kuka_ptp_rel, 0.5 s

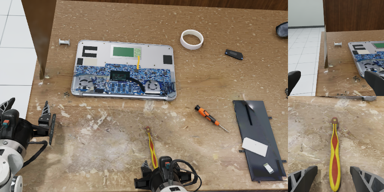R joints -129 -86 78 -132 -1 41 -7, 321 -132 16, 76 9 -64, 11 -99 0, 47. L joints 111 -80 -93 -123 -7 27 -5, 458 207 121, 95 -13 -28, -14 -99 -2, 82. Camera 5 2 850, 55 -12 -83, -7 -99 10

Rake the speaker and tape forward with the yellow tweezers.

R: PTP_REL {A1 0.26, A2 0.07, A3 0.07, A4 1.05, A5 0.04, A6 -0.79, A7 0.04}
R: GRIP(0.0)
